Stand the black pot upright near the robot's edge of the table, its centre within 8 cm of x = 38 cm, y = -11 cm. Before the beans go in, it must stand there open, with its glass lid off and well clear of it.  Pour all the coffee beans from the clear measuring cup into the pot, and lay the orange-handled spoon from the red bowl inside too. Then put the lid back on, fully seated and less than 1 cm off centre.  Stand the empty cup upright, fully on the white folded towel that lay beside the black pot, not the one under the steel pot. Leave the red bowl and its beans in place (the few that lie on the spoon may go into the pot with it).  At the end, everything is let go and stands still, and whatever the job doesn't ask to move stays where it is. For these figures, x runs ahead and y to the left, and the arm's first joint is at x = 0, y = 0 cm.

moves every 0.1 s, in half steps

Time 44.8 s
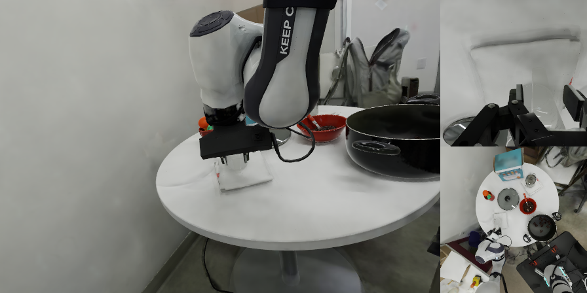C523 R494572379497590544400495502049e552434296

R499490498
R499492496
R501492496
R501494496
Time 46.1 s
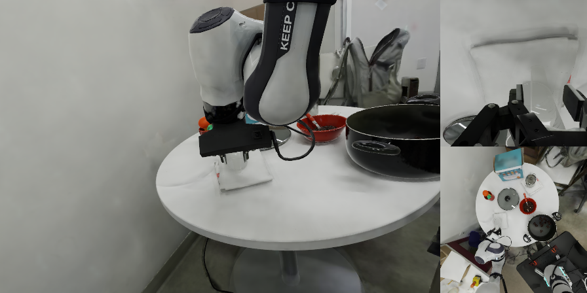C523 R494571378496590544400495502049e552433296

hold
hold
R500486494
R500474487
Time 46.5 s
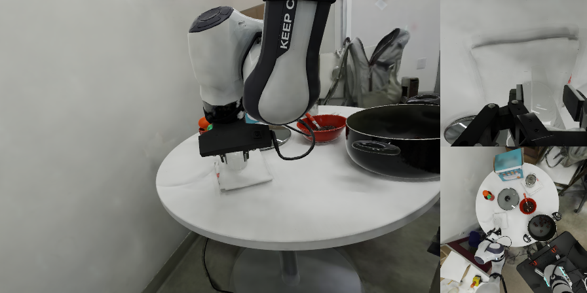C523 R494570378497590544400495502049e553432295

R508444479
R515418474
R549408509500498500500
R581408547
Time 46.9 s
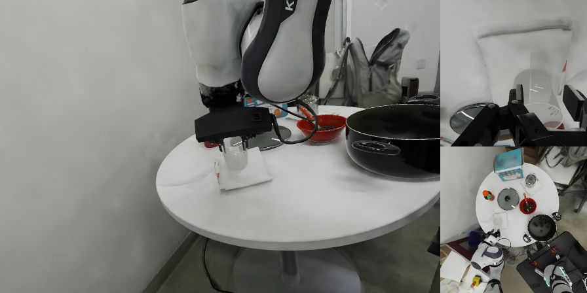C523 R496560377497589545400495503049e557425293

R613440587496492499500
R630470613493486498500
R632494625491480499500
R624508628492478501500
